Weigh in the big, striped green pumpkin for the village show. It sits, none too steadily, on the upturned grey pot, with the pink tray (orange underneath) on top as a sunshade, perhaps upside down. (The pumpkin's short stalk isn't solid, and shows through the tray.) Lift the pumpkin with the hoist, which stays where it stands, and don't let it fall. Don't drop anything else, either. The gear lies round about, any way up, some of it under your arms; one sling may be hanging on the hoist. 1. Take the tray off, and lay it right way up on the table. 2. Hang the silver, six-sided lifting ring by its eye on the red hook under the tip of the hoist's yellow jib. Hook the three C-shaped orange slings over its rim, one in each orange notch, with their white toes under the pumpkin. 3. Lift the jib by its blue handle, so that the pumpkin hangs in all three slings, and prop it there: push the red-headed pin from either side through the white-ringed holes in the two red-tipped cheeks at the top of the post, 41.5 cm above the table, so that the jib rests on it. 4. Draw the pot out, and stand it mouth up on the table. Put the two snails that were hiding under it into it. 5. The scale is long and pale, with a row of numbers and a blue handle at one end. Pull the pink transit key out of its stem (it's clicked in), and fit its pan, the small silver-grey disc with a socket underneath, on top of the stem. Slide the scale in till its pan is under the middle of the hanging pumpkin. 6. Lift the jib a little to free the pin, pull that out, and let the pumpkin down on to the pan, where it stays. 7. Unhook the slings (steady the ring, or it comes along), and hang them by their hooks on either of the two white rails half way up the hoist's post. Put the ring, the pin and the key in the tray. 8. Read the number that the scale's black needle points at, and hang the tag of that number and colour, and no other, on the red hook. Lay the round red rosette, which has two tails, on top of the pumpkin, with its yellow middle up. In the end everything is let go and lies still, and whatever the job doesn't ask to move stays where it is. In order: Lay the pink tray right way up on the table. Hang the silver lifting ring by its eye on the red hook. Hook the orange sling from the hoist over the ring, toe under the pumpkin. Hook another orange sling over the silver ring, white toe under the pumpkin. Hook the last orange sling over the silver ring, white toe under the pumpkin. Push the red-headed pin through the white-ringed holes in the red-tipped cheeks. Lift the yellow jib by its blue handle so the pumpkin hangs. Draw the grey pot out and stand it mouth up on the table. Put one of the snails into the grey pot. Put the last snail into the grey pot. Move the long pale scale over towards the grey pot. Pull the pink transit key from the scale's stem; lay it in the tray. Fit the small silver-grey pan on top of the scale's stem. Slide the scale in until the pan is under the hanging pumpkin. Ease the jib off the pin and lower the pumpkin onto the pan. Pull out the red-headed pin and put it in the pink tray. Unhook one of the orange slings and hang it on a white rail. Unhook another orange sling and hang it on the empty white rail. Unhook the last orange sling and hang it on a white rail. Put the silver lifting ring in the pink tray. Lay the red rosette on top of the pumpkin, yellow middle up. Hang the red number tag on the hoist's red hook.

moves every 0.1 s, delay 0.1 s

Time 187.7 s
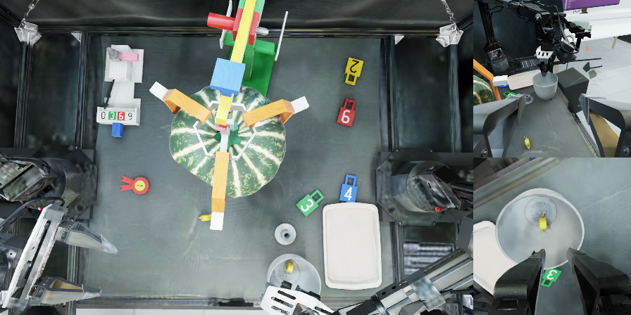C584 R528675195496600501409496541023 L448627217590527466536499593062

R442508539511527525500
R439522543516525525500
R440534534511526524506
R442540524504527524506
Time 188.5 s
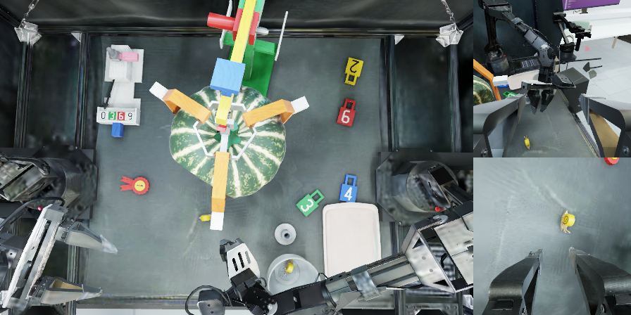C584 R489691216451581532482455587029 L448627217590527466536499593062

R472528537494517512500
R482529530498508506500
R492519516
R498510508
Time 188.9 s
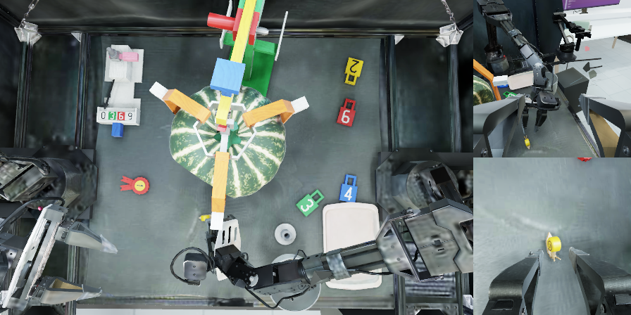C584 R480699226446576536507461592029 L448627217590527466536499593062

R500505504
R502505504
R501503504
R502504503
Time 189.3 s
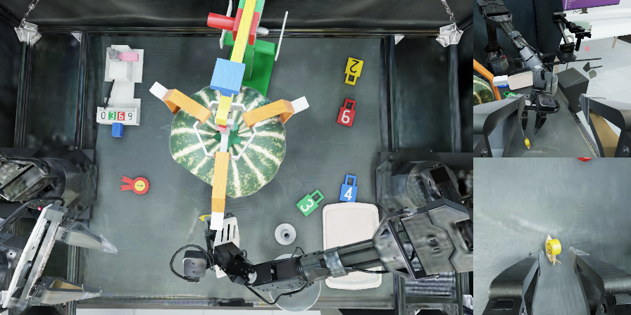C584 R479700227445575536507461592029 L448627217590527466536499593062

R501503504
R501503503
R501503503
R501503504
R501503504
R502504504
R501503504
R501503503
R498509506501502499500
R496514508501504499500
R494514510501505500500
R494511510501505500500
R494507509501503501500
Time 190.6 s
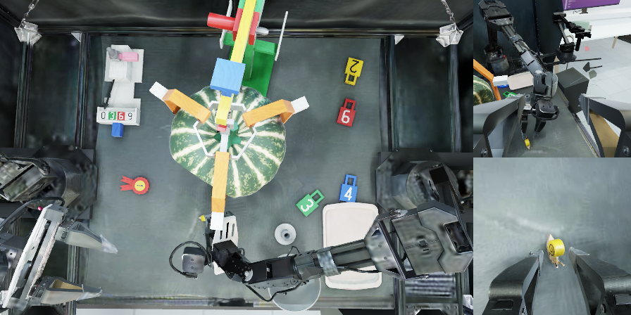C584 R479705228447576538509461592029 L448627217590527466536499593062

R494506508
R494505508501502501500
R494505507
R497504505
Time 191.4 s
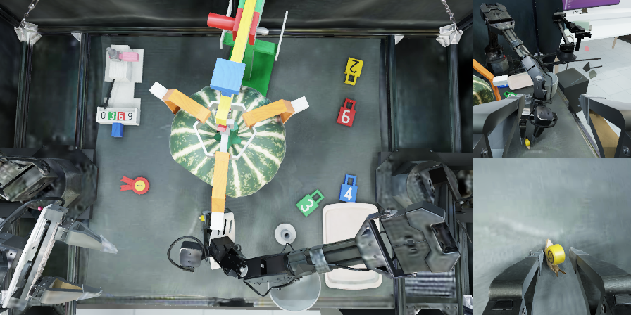C584 R477708230448576540513460591029 L448627217590527466536499593062

R500500502
R500500502
R500500502
R499500502
R499500502
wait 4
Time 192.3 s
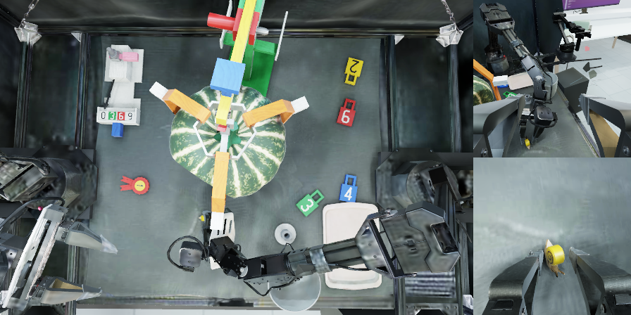C584 R477708230448575540512460591029 L448627217590527466536499593062

hold
R500502502499500499500
R501505503
R501504503500500499476
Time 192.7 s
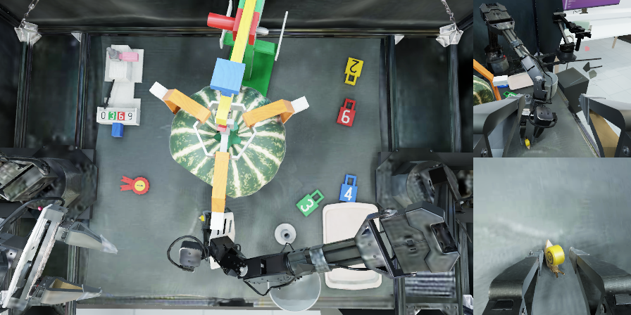C584 R477708230448575540513460591029 L448627217590527466536499593062

R501503501500500499476
R502502501500500499488
R502502501500500499494
R502502501500500499494
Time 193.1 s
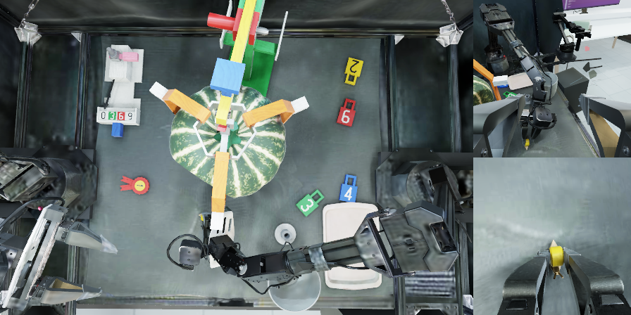C584 R477709231448576540513461591013 L448627217590527466536499593062

R502502501500500499494
R499487495500499501490
R496473490499499502490
R495467489
R494462487498499503490
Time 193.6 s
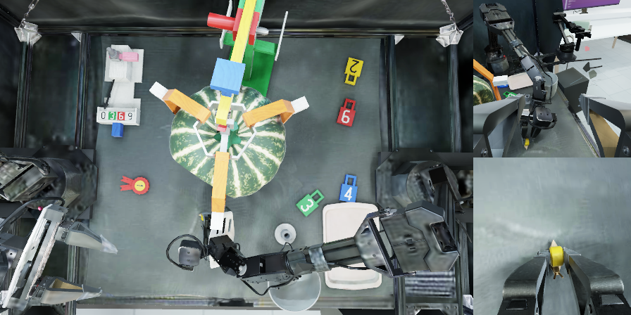C584 R477707231449576540512460591013 L448627217590527466536499593062

R496472490499499503490
R497480492499499503490
R498485494
R497485495
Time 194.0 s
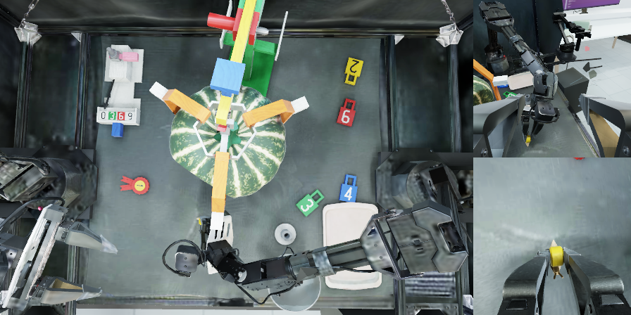C584 R476702229448576540512461591013 L448627217590527466536499593062

R497488495
R499492497499499501490
R500494498
R501497500500500500490
R501497499
R500496499
R500496499
R500496499
R500496499
R500496499
R500497499
R500496499
R500496499
R500497499
R500497499
R500497498
R500497499
R500497499
R510485489500499499490
R521474478500498498490
R535467466499495495490
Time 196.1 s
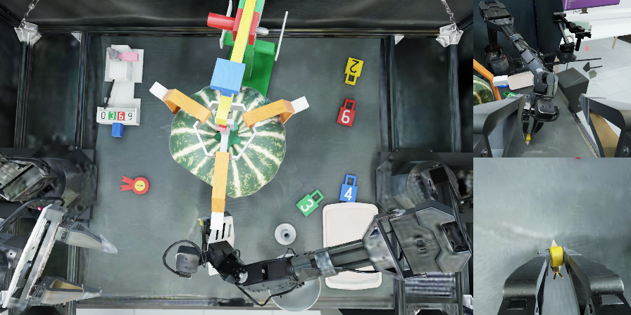C584 R478700228449576540513461591013 L448627217590527466536499593062

R545468460499492491490
R552465461499486486490
R555463463498481483490
R557460467493481482490
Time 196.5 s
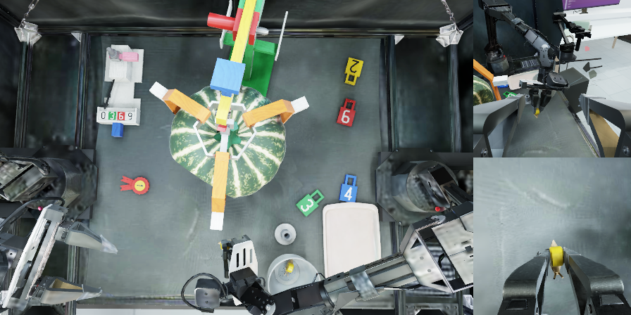C584 R493687214454583533495461592013 L448627217590527466536499593062

R558458470488483481490
R563470470486487477490
R569483468486490474490
R567505466489488472490
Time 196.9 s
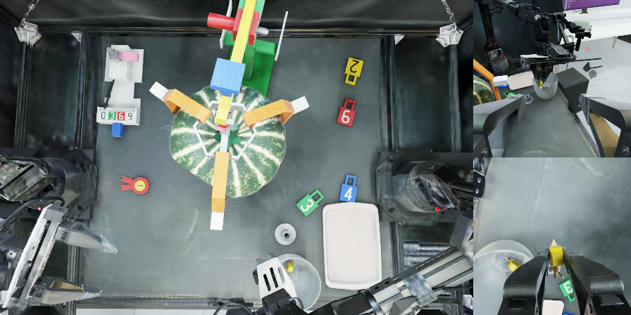C584 R511674205469594516471475592013 L448627217590527466536499593062

R563519464491484472490
R543533475495488480490
R526540485497493488490
R511546494499497494490
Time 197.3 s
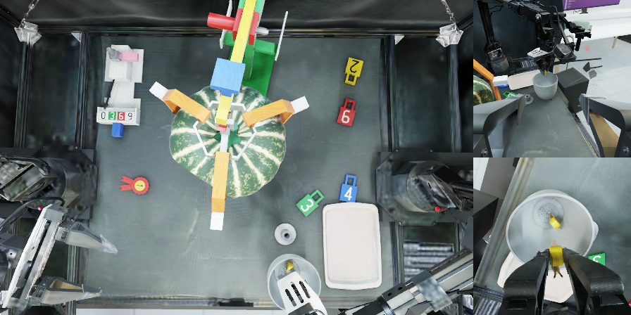C584 R531676194496600501452497588013 L448627217590527466536498593062

R505547497500498496490
R503546499
R503546500
R503546501
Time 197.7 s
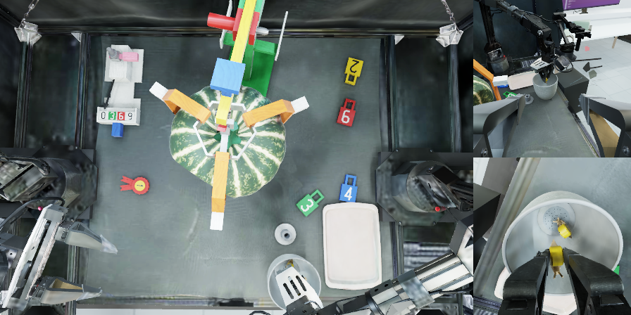C584 R534689193499600500450500586013 L448627217590527466536498593062

R502544501
R503531500501500498505
R503519501
R503513501
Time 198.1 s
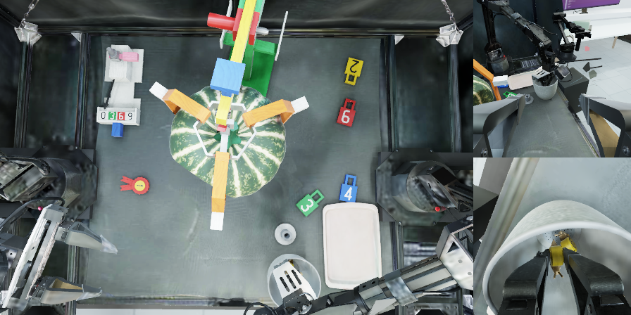C584 R534700193499600500449500586013 L448627217590527466536498593062

R503511501
R504511501
R502509502501500498509
R500508502
R501508501500500499514
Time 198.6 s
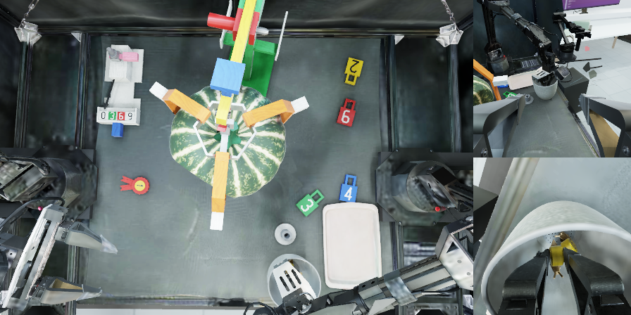C584 R534700193499600499449500586013 L448627217590527466536498593062

R501508502501501498511
R501508502501501498505
R501508502
R500507501
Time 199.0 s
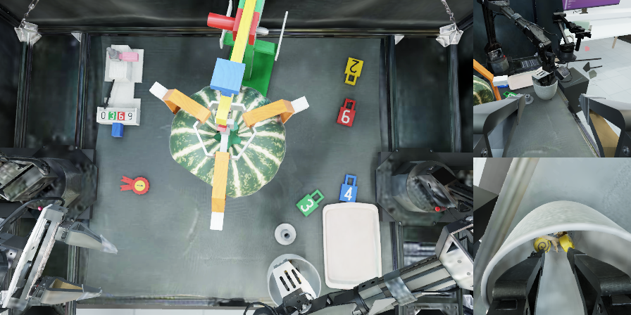C584 R534700193499600499449500586024 L448627217590527466536498593062

R501508501
R501490500500500499500
R500472498
R498452498
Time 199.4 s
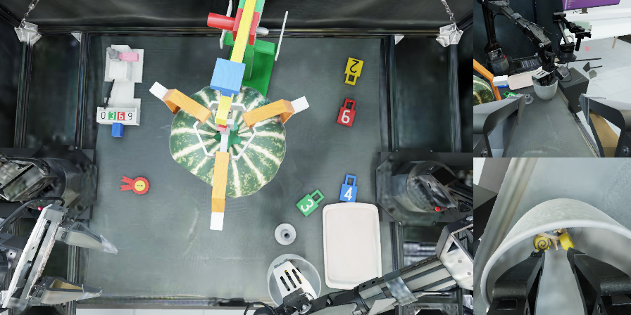C584 R534699193500600500449500586024 L448627217590527466536498593062

R498443497
R499446499
R500452498
R499471499
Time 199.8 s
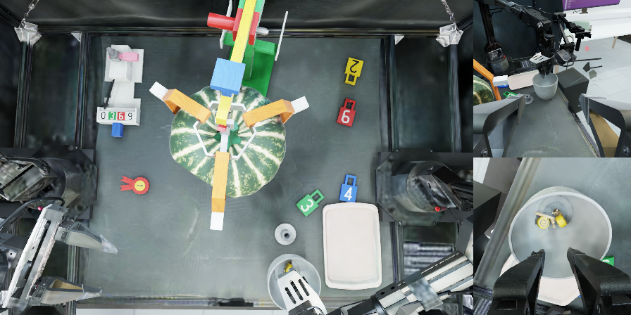C584 R534682193500600500450500586024 L448627217590527466536498593062

R499487498
R499500499
R499505500500500499500
R498505500
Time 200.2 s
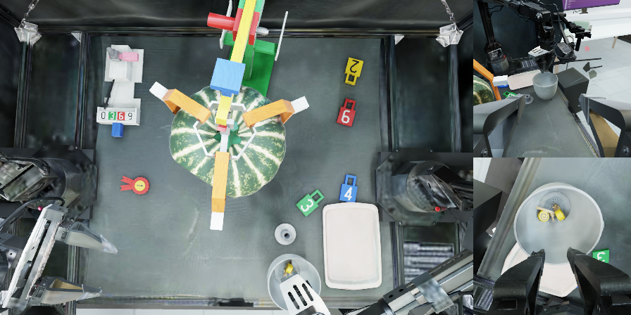C584 R534675193500600500450500586024 L448627217590527466536498593062

R499504500
R499504500
R499505500
R498505500
R499504500
R498505500
R499505500
R498505500
R498505500
R498505500
R498505500
R499504500
R499505499
R499504500
R499504500
R499504500 L498511516497494502500
R499504500 L497520532494487505500
R499504500 L494534550493480508500
R500504499 L492543560493475511500
R499504499 L489547567493471511500
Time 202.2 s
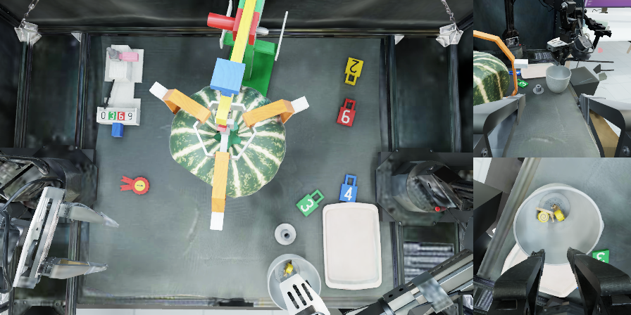C584 R534675193500600500450500586024 L447634229593530480519508598062

R499503500 L487549569492469510500
R499503500 L485548570491466508500
R499503500 L484548571491463507500
R499503500 L483547571493461506500
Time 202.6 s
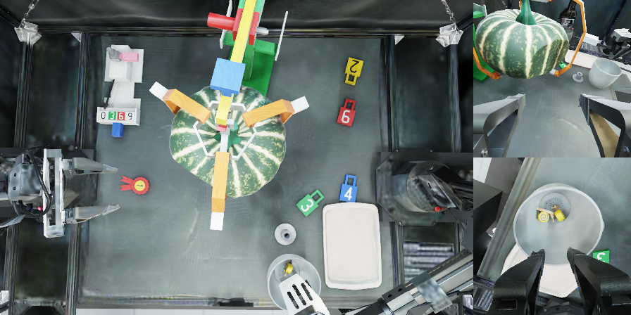C584 R534675193500600500450500586024 L443649254591540512478521595062

R499503500 L482547572495459506500
R500503499 L480544572499458507500
R500502499 L479544572502458510500
L476543571503460513500
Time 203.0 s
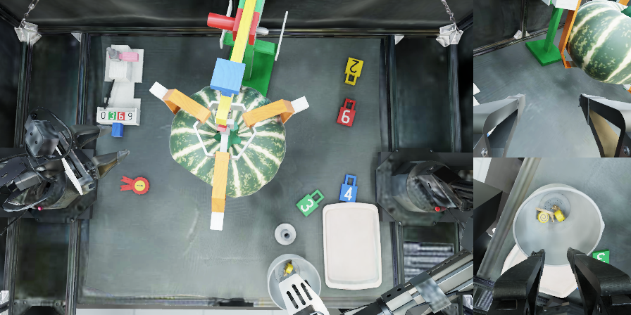C584 R534676193500600500450500586024 L437662277575547548437525574062

L473542571504462515500
R500502499 L470544569502464516500
L471544566500467516500
L474543558497473512500
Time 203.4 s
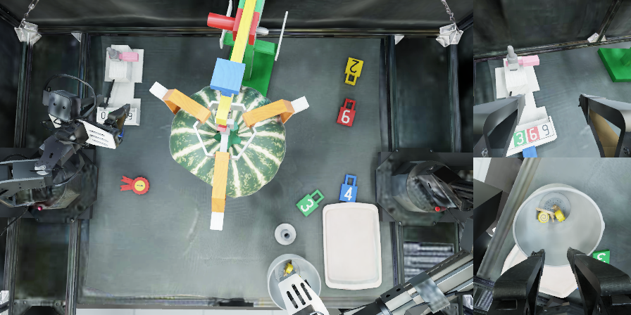C584 R534676193501600500450500586024 L427679305529555578405510529062

L476540552496478509500
L484535540498486505500
L492529529499494503500
L499515515
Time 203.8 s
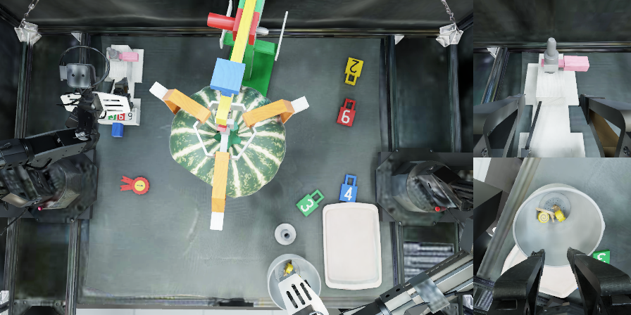C584 R534676193501600500450500586024 L419694321503560580400501503062

L500504507
L501498502
L500498501
L499497501
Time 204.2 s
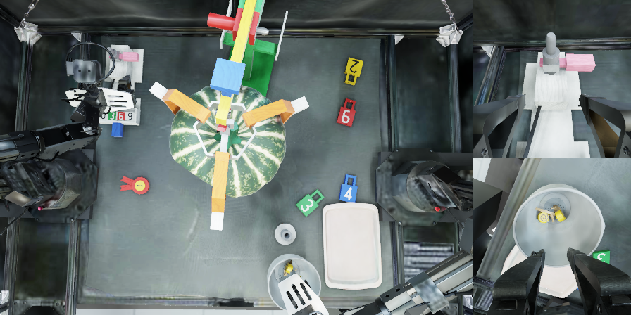C584 R534676193501600500450500586024 L419697324502561579400499503062

L499497501
L499497500
L499497500
L499497500
L499497500
L499497500
L499497500
L499498500
L499498500
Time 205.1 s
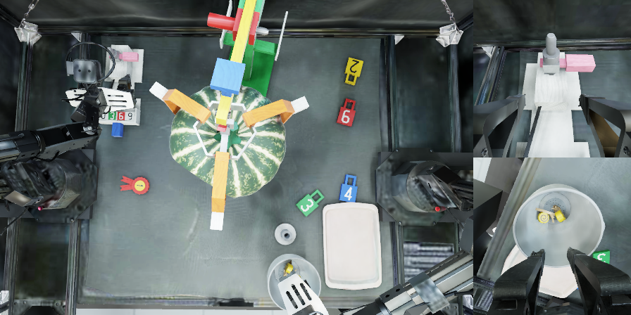C584 R534676193501600500450500586024 L419697324502561579400499503062

L499507505
L500516511
L499522515
L499523517
L499517514
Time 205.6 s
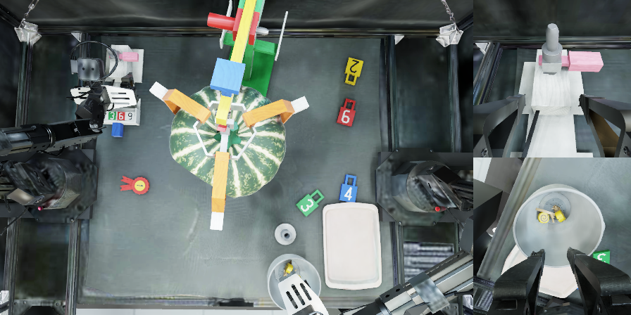C584 R534676193501600500450500586024 L419702328502561579400500502062

L500512511
L501506506501501500473
L500501503501500500473
L499499501501500500485
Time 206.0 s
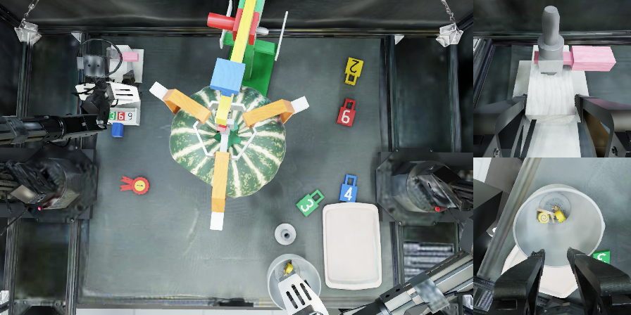C584 R534676193501600500450500586024 L420707331503561579400500503048

L499498501501500500490
L499498501501500500490
L498499501500499500490
L499489500
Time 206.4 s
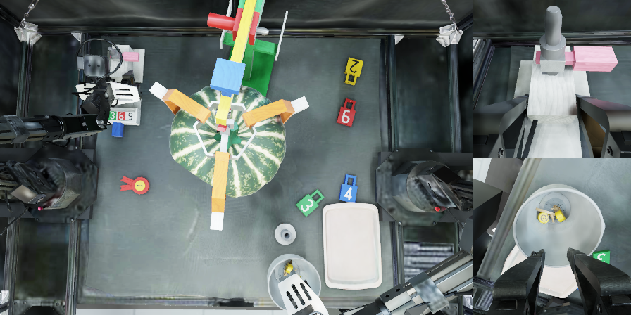C584 R534676193501600500450500586024 L420707331503561579400500504046

L500479501500500499490
L501469501
L502463502502500498490
L501464502502499498490
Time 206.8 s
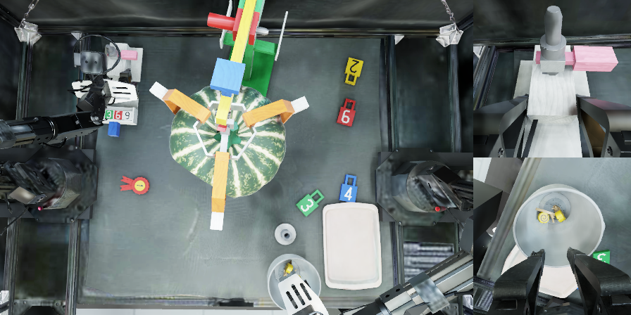C584 R534676193501600500450500586024 L419702331503562578400498505046

L501465501502499497490
L502477501501499497490
L502488500
L501494500
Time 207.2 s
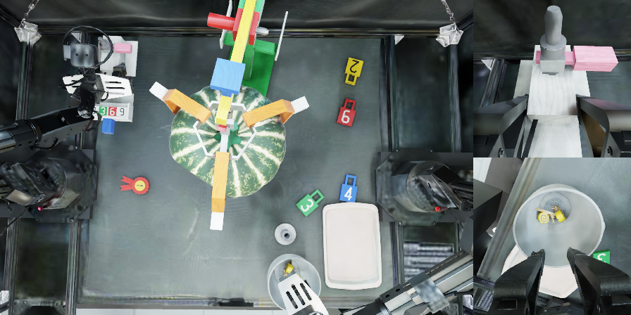C584 R534676193501600500450500586024 L419694331502562578400499503046

L502494501
L502494501
L501494502
L502494501
L502494501
L502494501
L502493501
L501494502
L502495501
